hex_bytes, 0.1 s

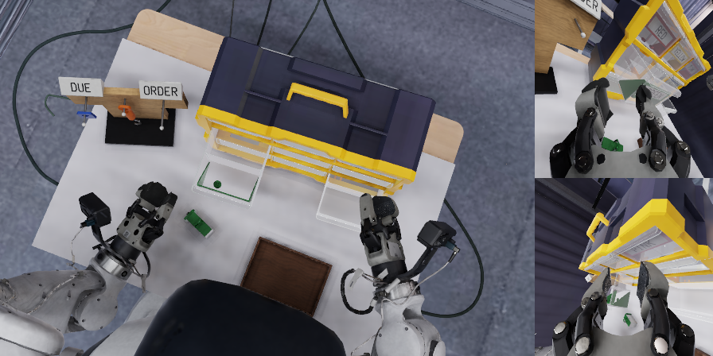R 179 1082 129, -19 14 97, 61 80 1, 36. L -196 1208 156, 57 -5 82, 62 -62 -47, 34. Camera 1376, 0 99 15, 100 0 0

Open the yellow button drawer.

77A7C682F86C84F8AEB6283D74C80683280D8CEB1A
